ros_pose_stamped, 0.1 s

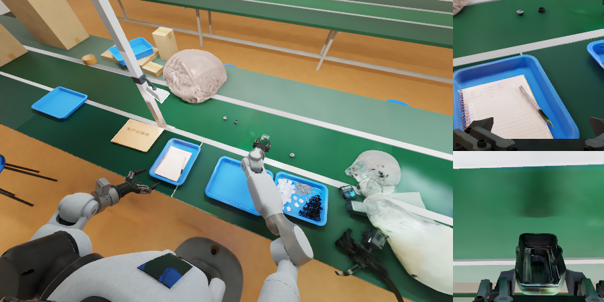R 784 -56 89, 88 1 -47, -1 100 1, 51. L 300 360 175, 79 -17 -58, -23 -97 -3, 102. Camera 171 -101 922, 46 23 -86, 42 -91 -2
right_pose: {position: {x: 0.7837, y: -0.0561, z: 0.0889}, orientation: {x: -0.002, y: 0.858, z: 0.006, w: 0.513}}
right_gripper: {position: 0.0508}
left_pose: {position: {x: 0.3002, y: 0.3599, z: 0.1746}, orientation: {x: 0.882, y: -0.112, z: 0.456, w: 0.041}}
left_gripper: {position: 0.1018}

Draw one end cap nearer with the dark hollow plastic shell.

right_pose: {position: {x: 0.7875, y: -0.0272, z: 0.0899}, orientation: {x: -0.008, y: 0.857, z: 0.007, w: 0.515}}
right_gripper: {position: 0.0248}
